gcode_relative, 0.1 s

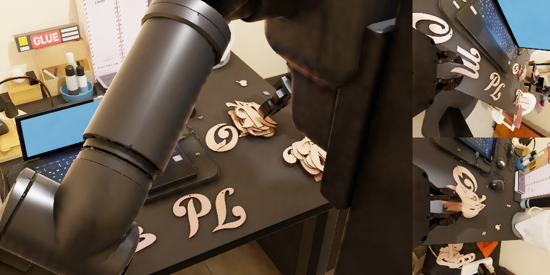R 445 -185 57, 53 17 -83, 20 -98 -7, 26. L 198 335 33, 36 -57 -74, -84 -54 0, 31. Camera -487 483 838, 70 -37 -61, -46 -89 0

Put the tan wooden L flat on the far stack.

T1 G91 G1 X-6.0 Y5.9 Z1.4 A0.0 B0.0 C1.0 S27.3
T2 G91 G1 X0.0 Y0.0 Z0.0 A0.0 B0.0 C0.0 S29.6
